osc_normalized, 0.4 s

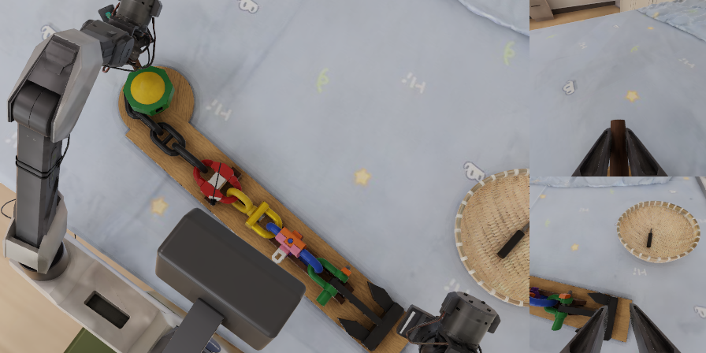R 281 -295 192, 34 5 -94, 12 -99 -1, 27. L 403 481 94, 25 46 -85, 88 -47 0, 16. Camera 167 -38 1190, 15 11 -98, 58 -82 0

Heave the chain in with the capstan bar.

[0.000, 0.000, 0.000, 0.000, 0.000, 0.000, 0.42, 0.146, -0.110, -0.004, 0.001, 0.005, -0.388, 1.00]
